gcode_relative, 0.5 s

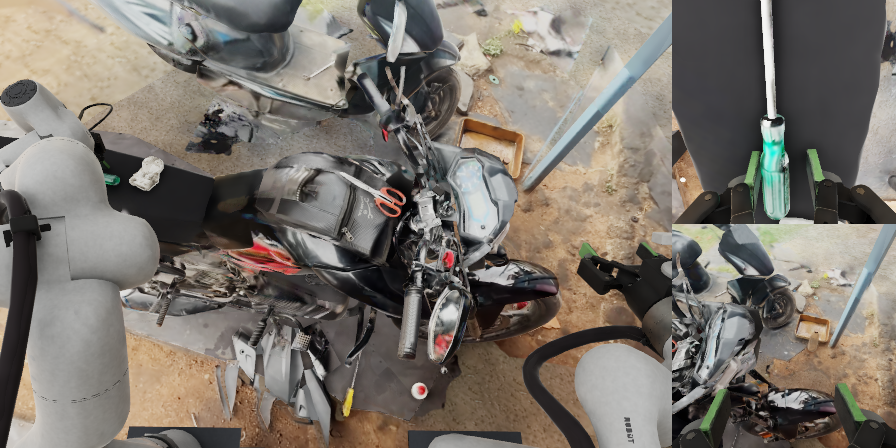R 351 -498 1186, 83 3 -56, 2 -100 -2, 91. L 659 557 883, 8 3 -100, 98 -19 7, 45. Camera 56 -46 1915, 41 1 -91, 1 -100 0

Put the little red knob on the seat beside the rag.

T2 G91 G1 X-2.9 Y-3.0 Z40.6 A0.0 B0.0 C-0.2 S44.0
